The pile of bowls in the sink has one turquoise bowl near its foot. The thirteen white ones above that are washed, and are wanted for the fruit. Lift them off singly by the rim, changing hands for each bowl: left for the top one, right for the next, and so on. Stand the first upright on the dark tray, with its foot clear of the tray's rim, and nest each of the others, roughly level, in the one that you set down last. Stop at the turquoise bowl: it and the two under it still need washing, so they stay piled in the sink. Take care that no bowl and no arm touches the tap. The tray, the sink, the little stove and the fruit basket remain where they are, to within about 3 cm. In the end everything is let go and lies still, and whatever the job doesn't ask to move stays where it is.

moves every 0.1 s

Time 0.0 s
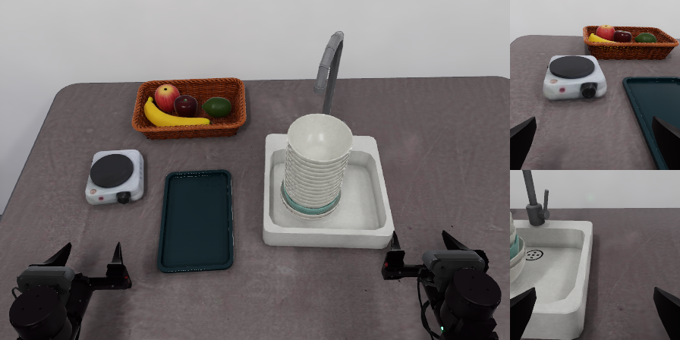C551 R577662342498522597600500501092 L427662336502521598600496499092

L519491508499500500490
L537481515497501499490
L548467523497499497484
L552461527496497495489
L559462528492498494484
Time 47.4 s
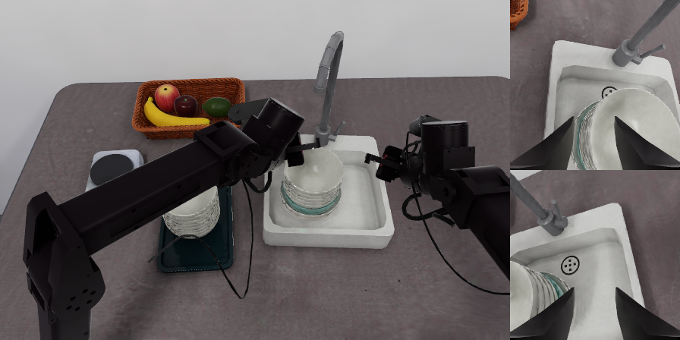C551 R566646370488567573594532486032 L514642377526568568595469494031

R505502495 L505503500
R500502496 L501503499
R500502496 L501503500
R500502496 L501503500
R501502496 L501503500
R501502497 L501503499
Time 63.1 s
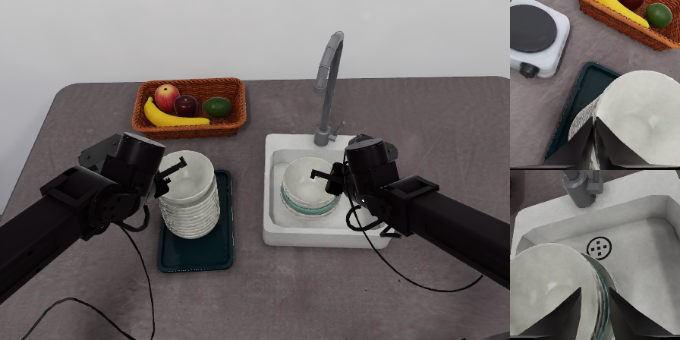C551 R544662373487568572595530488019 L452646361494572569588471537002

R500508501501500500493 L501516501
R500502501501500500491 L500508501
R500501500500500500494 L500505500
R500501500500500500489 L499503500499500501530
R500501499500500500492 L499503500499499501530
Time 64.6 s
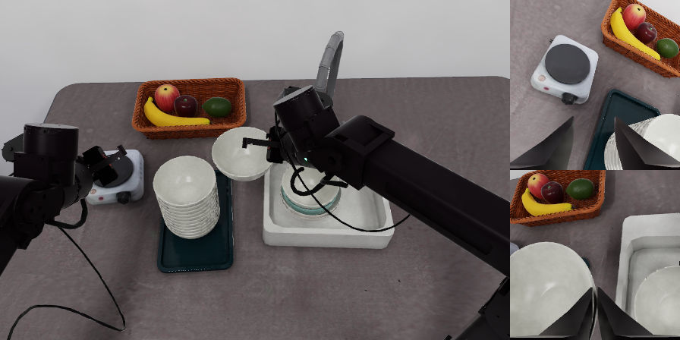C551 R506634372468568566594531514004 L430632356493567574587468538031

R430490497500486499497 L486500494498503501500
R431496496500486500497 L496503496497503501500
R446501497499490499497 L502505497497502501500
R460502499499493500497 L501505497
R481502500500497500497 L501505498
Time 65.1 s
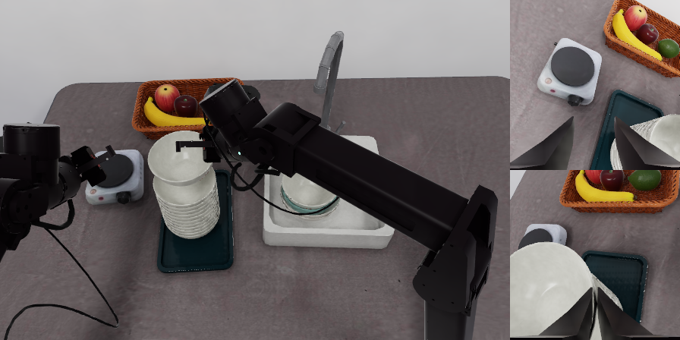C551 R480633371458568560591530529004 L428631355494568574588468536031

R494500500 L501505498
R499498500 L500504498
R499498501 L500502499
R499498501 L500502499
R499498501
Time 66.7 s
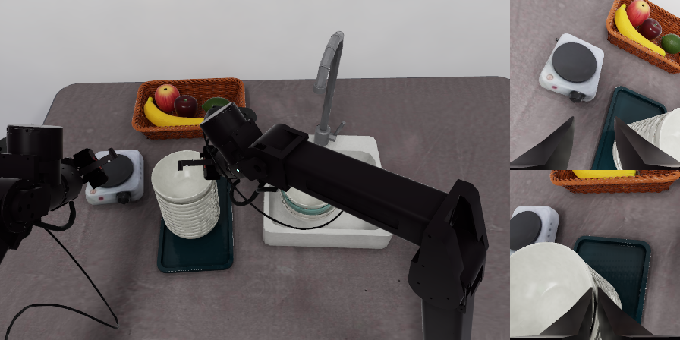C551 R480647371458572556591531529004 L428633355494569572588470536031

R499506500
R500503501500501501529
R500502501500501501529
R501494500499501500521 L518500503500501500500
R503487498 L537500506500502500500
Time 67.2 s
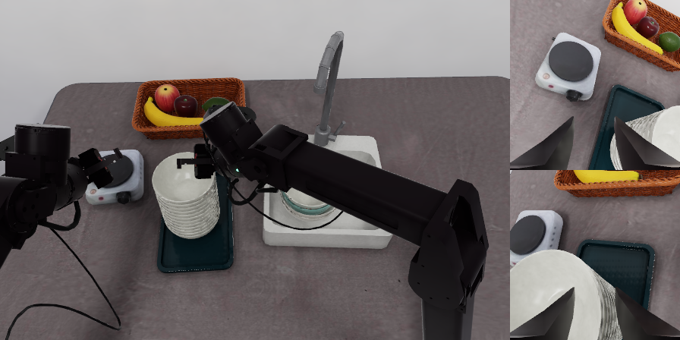C551 R479644371456569557590533529032 L432633356495569572589470535031

R525492497498502498500 L555500509501504499500
R547503495498503497500 L563499510501504499500
R567509496499506498500 L569499512502506499500
R573508497500508499500 L571500514502507498500
R575511496501510499500 L572503514501509498500
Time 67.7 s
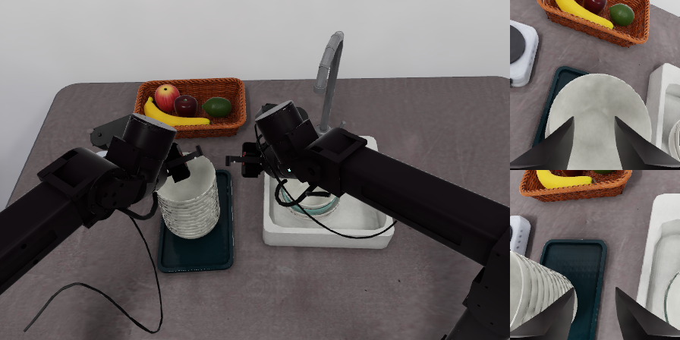C551 R504645371463570561593532520032 L465635361504569572593471522031

R575513496501512499500 L573504514501510498500
R575514495501513499515 L573508515501510499500
R576514495501513499515 L573511516501510499500
R576514494501513499524 L571517517501510499500
R575514494501513499516 L569521517501510499500
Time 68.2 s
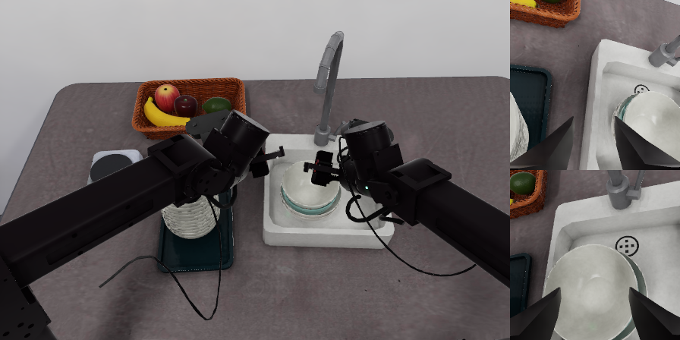C551 R541650370478569569595531499057 L499641369517569570596471505031

R570514494501511500524 L559527518500510499500
R565513494501509500516 L550530517500509499500
R548510495500505499524 L529528515500506499500
R533507496500502499516 L515525512500504499500
R515505496500500500509 L506514508
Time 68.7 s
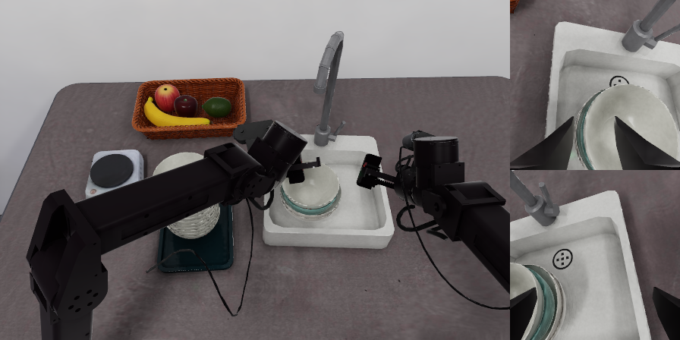C551 R566654369488567573594531487091 L515654376524569568596471495031

R505504496 L502507505
R500502497 L502502502
R500502498 L501502501
R500502497 L501502501
R500502497 L501502501
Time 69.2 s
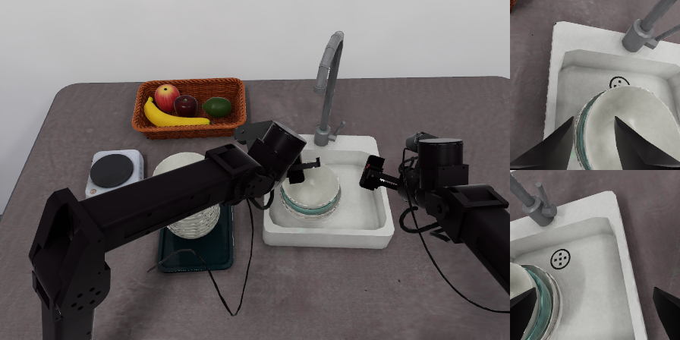C551 R567655369488567573594531487091 L515654377525569568595471495031

R500502498 L501502501
R500502499
hold
hold
hold
L502510501
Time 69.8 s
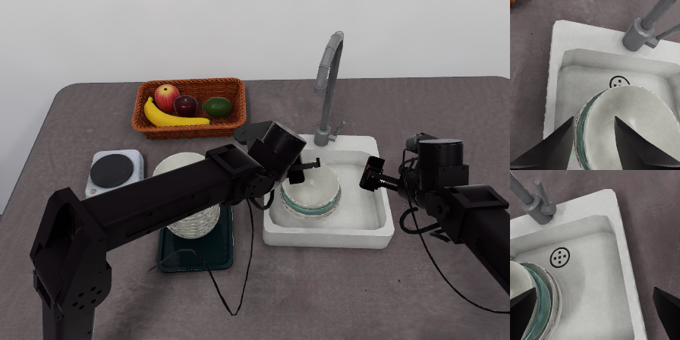C551 R567655368488567573594531487091 L515655377525569568595470495031

L504522501
L503528500500500500488
L503526499500500500488
L503514500501500499487
L502508500501500499493
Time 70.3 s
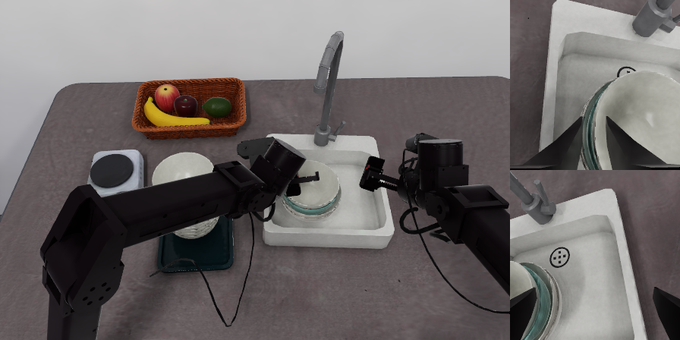C551 R567655368488568573594531487091 L516665377525569568595470495016

L501503500500500499491
L501502499500500500494
L500501499500500500488
L500501499500500500491
L500495499
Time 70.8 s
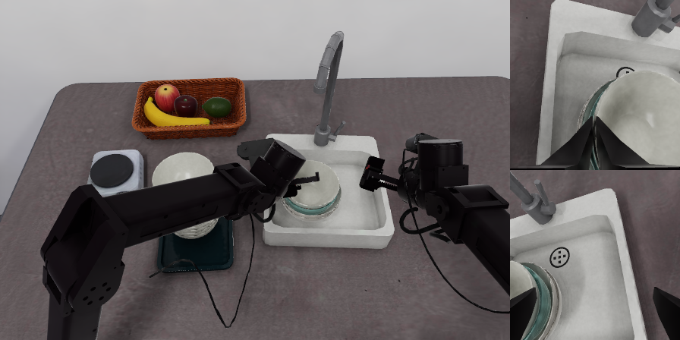C551 R567655368488568573594531487091 L516666377526569568595470494002

L500489499
L493465490500498501500
L488441482501497500498
L469430480502491499498
L455435480501487499498
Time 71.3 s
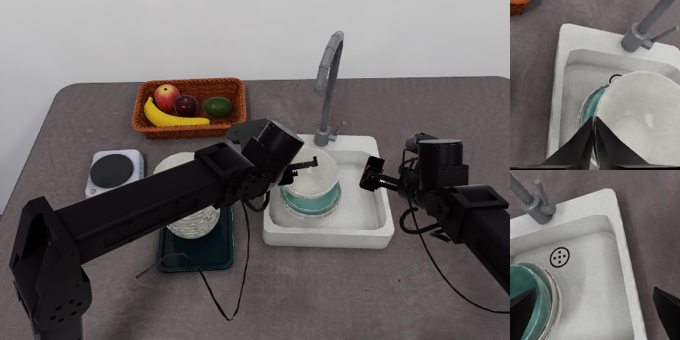C551 R567655368488568573594531487091 L510646371523569569595470498002

L437451484500483501499
L428460487500482501499
L421469490501481500499
L420475491501482500499
L420485491501483500499
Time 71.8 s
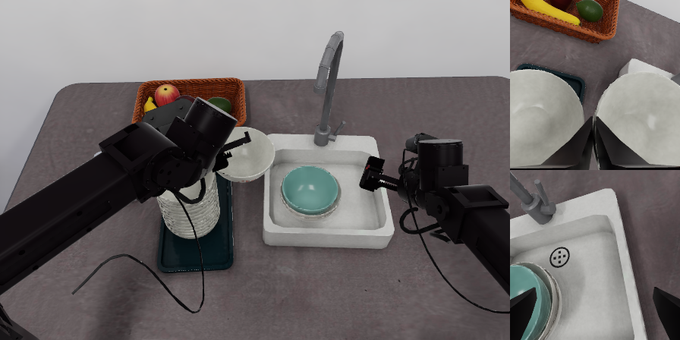C551 R567655368488568573594531487091 L477630364504569572593471523002

L421492492501484500499
L435498493501488500499
L450501495501493500499
L476500497
L492497499
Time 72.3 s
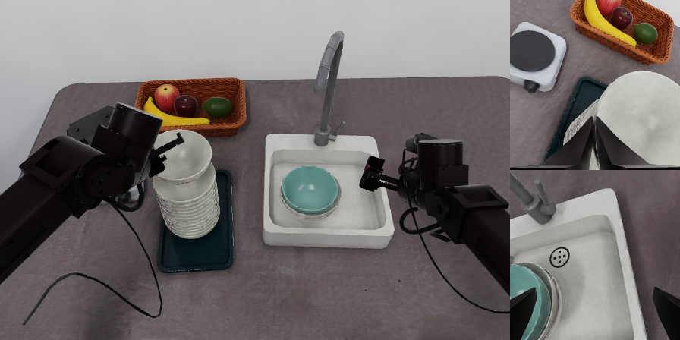C551 R567655368488568573594531487091 L453631361493570571589472537002

L501496500
L500496500
L500495500
L500495500
L500496500
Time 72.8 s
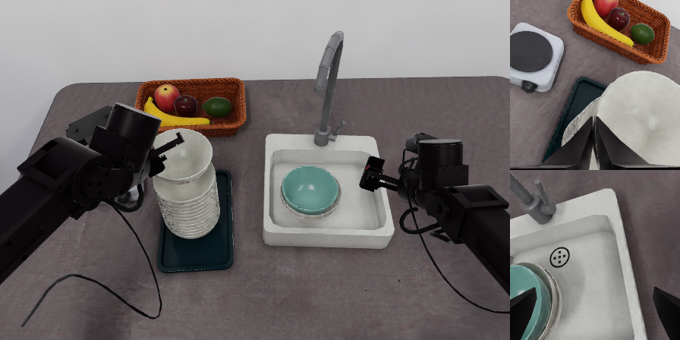C551 R567655368488568573594531487091 L453630361494569572589471536002

L500497500
hold
hold
L499512501499500498499
L499525502497499495499
L499532502497500495499
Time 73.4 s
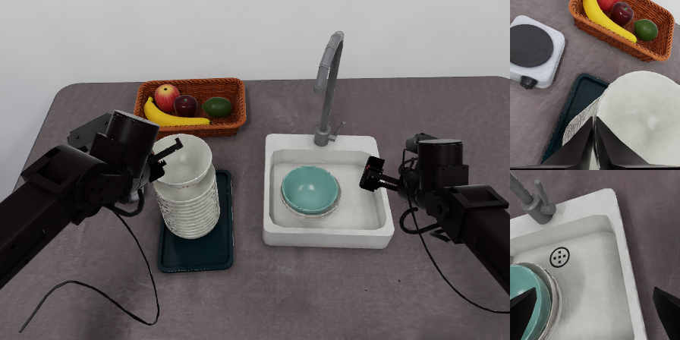C551 R567655368488568573594531487091 L452636361495571571588469537002

L501530502498500496499
L501521502
L501515502
L501508502
L500504501
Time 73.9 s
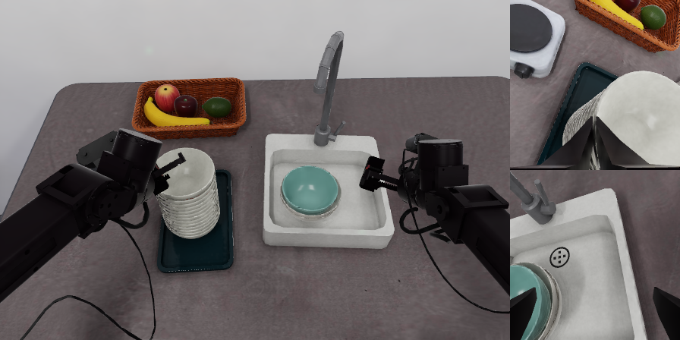C551 R567655368488568573594531487091 L453644361497571570587468537002

L499502501500500500530
L499502501500500500530
L499494500499500500522
L498488498498500501505
L473483493
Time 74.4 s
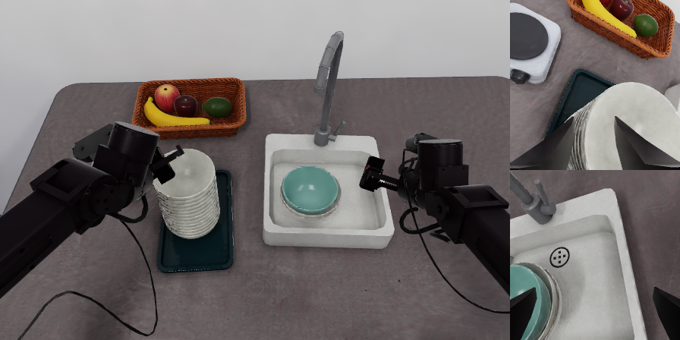C551 R567655368488568573594531487091 L451639362498570572586465537031

L448484488
L432484485497501502540
L432487484497503501540
L446492486497504501540
L460496488497505501528
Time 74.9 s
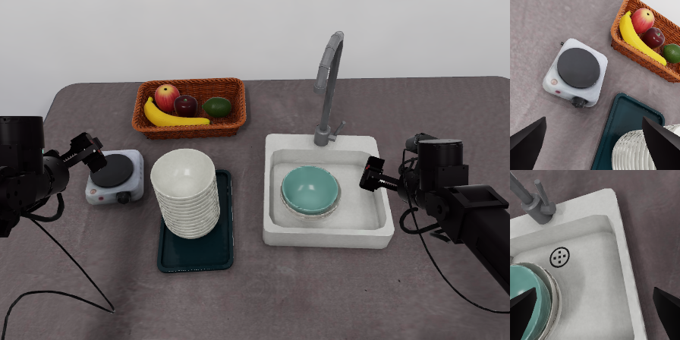C551 R567655368488568573594531487091 L422630356495570571585465540081

L481500493497505500516
L496503496497504500505
L503504498498503500500
L502504498
L502503498
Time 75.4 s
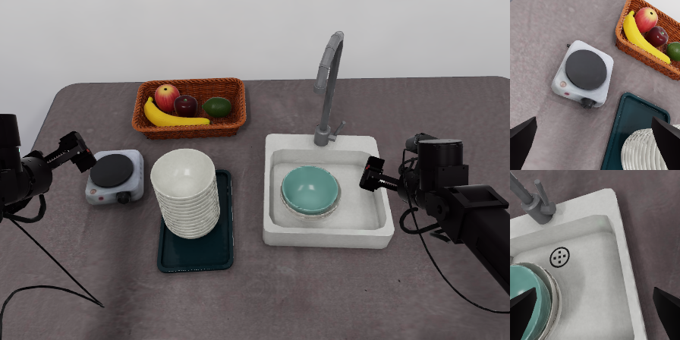C551 R567655368488568573594531487091 L418630355496570571586466538091

L502504498
L502503498
L502502499
hold
hold
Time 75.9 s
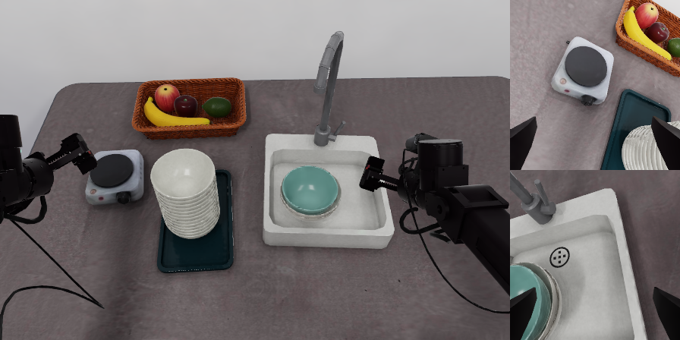C551 R567655368488568573594531487091 L419631355497571570586467538091

hold
hold
hold
hold
hold
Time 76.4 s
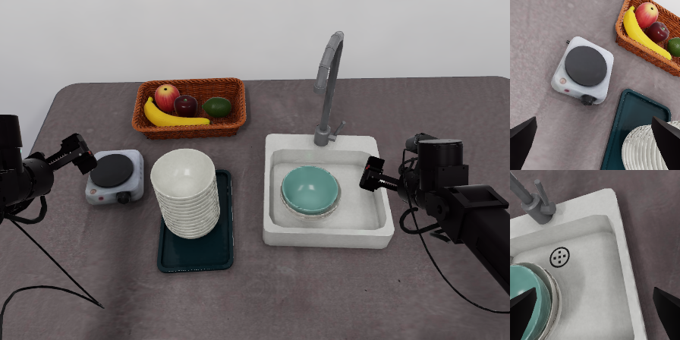C551 R567655368488568573594531487091 L419631355497571570587467537091

hold
hold
hold
hold
hold
